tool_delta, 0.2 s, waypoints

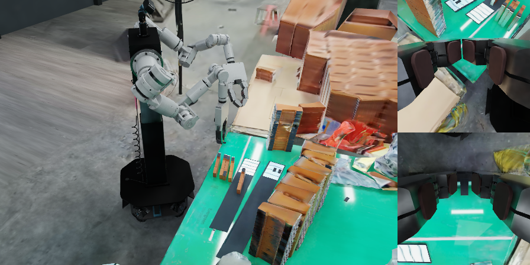R 141 1301 1811, 1 100 -1, 38 0 92, 35. L 268 1115 1917, 22 75 -63, -92 -6 -39, 13. Base. Camera 1313, 0 56 83, 100 0 0

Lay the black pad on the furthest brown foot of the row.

R503500501500500499499 L500500500500500500501 B500500500
